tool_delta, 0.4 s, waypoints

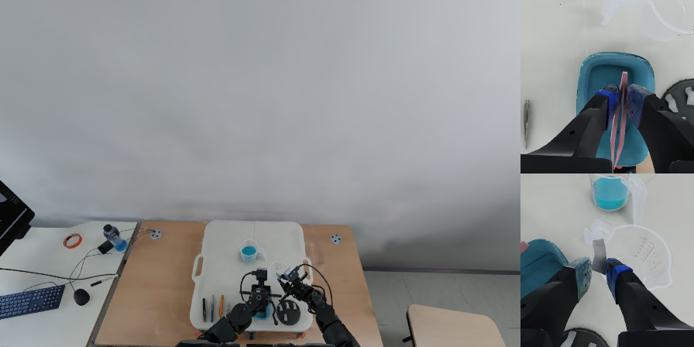R 123 1100 441, -61 49 63, 72 2 69, 11. L 42 1115 396, 9 85 51, 99 -4 -10, 7. Camera 1238, 2 72 70, 100 -3 0

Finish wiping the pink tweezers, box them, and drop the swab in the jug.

R490539516506492494489 L475498537503501501493
